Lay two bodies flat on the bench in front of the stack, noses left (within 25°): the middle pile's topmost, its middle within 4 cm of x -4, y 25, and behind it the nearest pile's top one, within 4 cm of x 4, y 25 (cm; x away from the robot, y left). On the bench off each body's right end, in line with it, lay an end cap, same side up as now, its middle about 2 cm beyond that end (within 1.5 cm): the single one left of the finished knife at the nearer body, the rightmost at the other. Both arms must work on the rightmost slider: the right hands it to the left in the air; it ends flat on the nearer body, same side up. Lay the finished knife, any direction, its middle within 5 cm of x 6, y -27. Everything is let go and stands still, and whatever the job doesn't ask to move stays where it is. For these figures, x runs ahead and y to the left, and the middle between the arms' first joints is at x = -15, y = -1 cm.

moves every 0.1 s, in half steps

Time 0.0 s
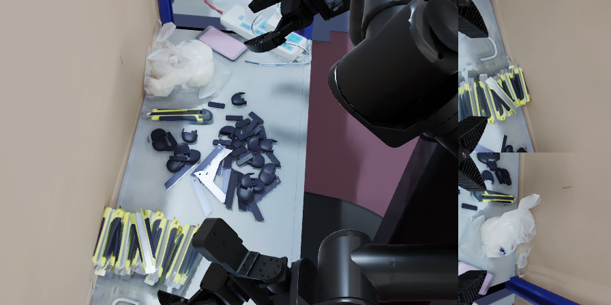C556 R505733485419558509508496600106e636661473 L478735347430559539546496589105e602664325

R493502494498500501500e495506503
R475506476491500502500e484520515
R450512449485500505500e466540531
R431518425480498506500e448556548
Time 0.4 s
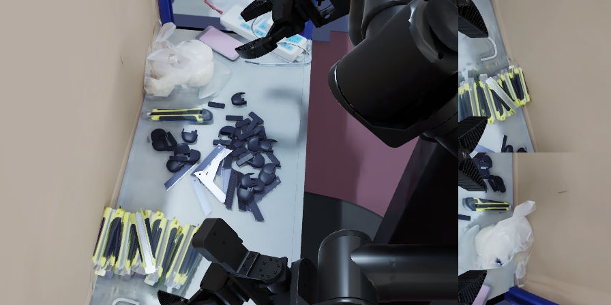C556 R499734479418557505509505599106e631666478 L478735347430559539546496589105e602664325

R425526405477494501500e431564560
R428534395479490495500e414564569
R437542399484488490500e402558576
R455554412491486486500e393546580
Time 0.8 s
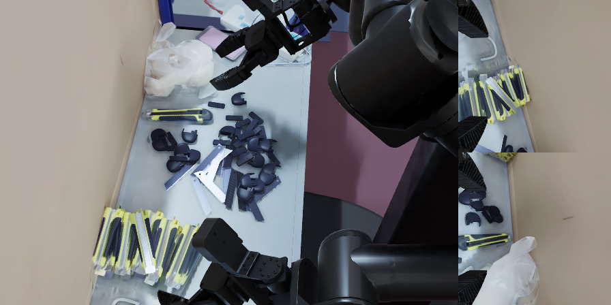C556 R487743459422562493505519598106e615678491 L478735347430559539546496589105e602664325

R474564436501484480500e391532582
R491572467510484476500e392518578
R501570502518488475500e399504571
R509566531522492476500e411494564
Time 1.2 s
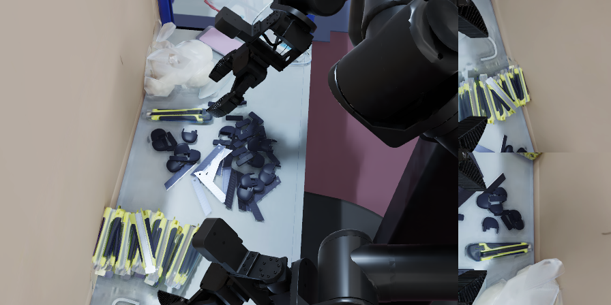C556 R487757454435575492501512599106e595681505 L478735347430559539546496589105e602664325

R512556546523494479500e429488551
R509542549520496484500e446488539
R504522534512498491500e468490523
R502508517507498496500e486496509
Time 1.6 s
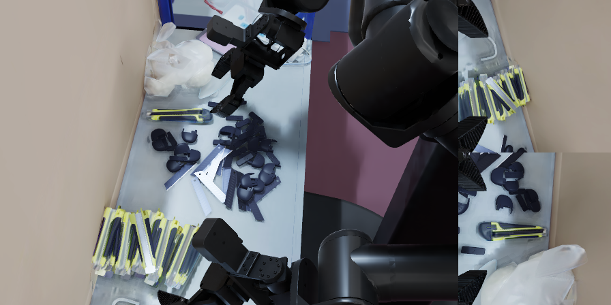C556 R488764462443582499499501600106e586679512 L478735347430559539546496589105e602664325

R501502504
hold
hold
hold
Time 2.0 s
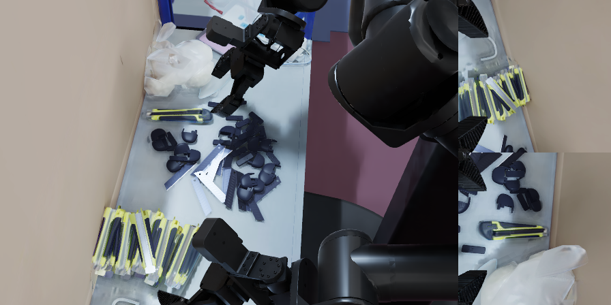C556 R489764462443582499499500600106e585679512 L478735347430559539546496589105e602664325

R492506500500500500479
R482510500500500500479
R474512498500500500460
R474512498500500502469
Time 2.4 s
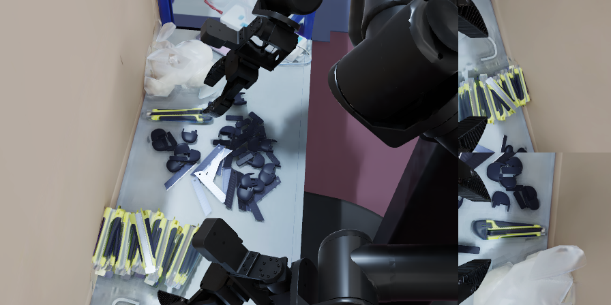C556 R485766462443582500499500600076e582681511 L478735347430559539546496589105e602664325

R460522497500500502473
R448530496498500500485
R447538498498500500492
R455544500
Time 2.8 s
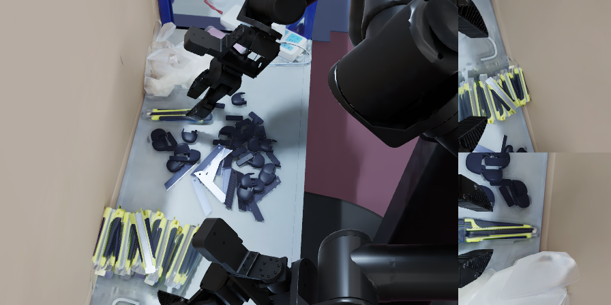C556 R477772462443582499499500600055e577684507 L478735347430559539546496589105e602664325

R476540499
R488532497
R496518499500500500463
R500506498500500500463
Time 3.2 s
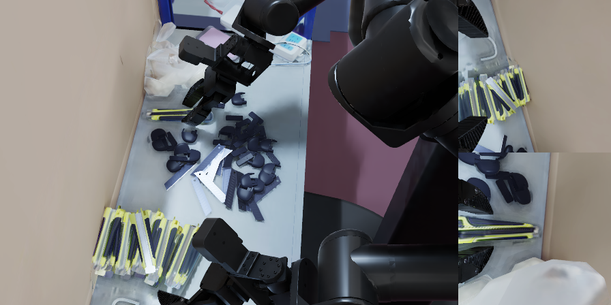C556 R474778462443582499499500600040e573686504 L478735347430559539546496589105e602664325

R499500498500500500471
R499500496500500500485
R499498498500500500485
R499498498500500500485
R513480499
R527462498
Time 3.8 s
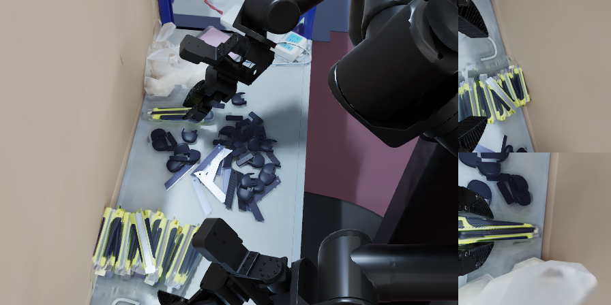C556 R475777462443582500499499600034e574686504 L478735347430559539546496589105e602664325

R533456499
R531458499
R519474498
R506490499
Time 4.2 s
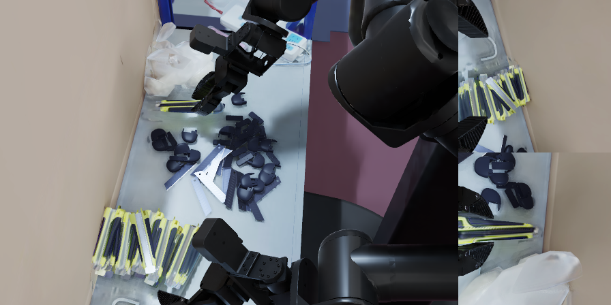C556 R480770462443582499498500600034e579683509 L478735347430559539546496589105e602664325

hold
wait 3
R521496499500502500490
R542494497500504500490
R579492504498508500490
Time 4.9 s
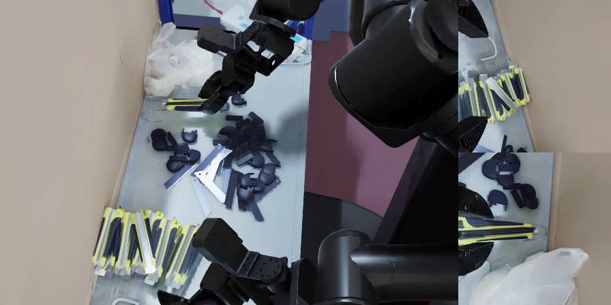C556 R486768462443582501501500600034e584681510 L478735347430559539546496589105e602664325

R604490514498512500490
R621496538500514498490
R619500554500514498490
R612504575500514498490
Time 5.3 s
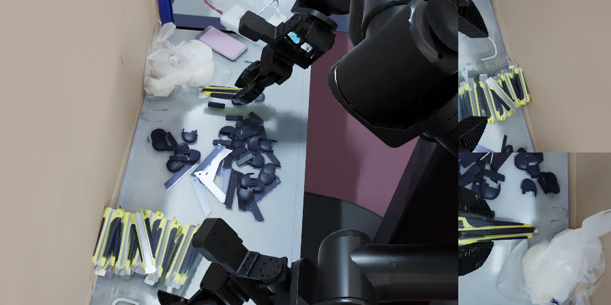C556 R507767471443582506512501599034e598671517 L478735347430559539546496589105e602664325

R606506582500512498490
R601510585500512498490
R598514580500512498490
R569538555502508499490
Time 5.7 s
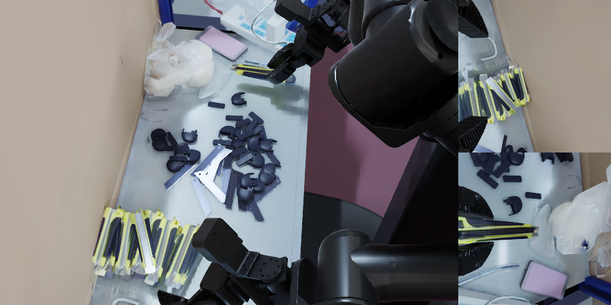C556 R525769487443582511520501598034e606659523 L478735347430559539546496589105e602664325

R541560528
R515552507
R503536503
R496516499
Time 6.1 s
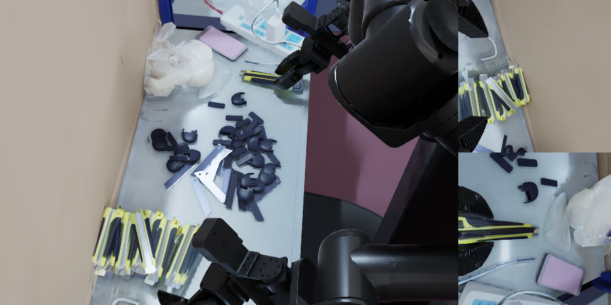C556 R529778489444582512521500598034e608661520 L478735347430559539546496589105e602664325

R498506500
hold
hold
R499500498500500500516 L494506509497506493500
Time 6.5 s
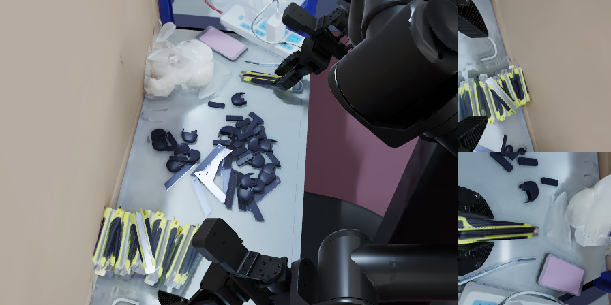C556 R528778489444582512521500598034e608661520 L478736348431561539546496589105e600664323

R499500498500500500516 L490510518493512486500
R500476498500500500513 L476512533486524480490e427514426
R500452498498500500506 L472518543481530475490e393522414
R480426489497500493493 L466518548477534474484
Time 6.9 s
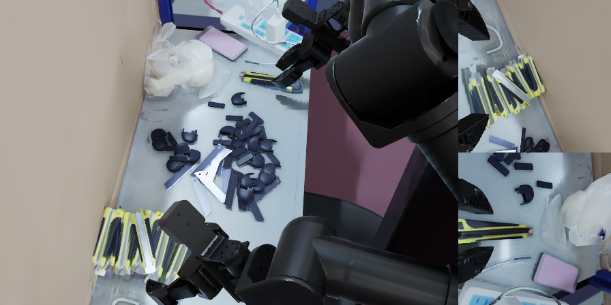C556 R528772489446583512522500598047e607658523 L475741353449576541559496580098e584667311

R460410478498500489492 L466518550477534474488
R443424472497498493486 L462518549475534476486
R446454475497498493490 L462520549475534476490
R468480488499500496493 L464520549472536479486
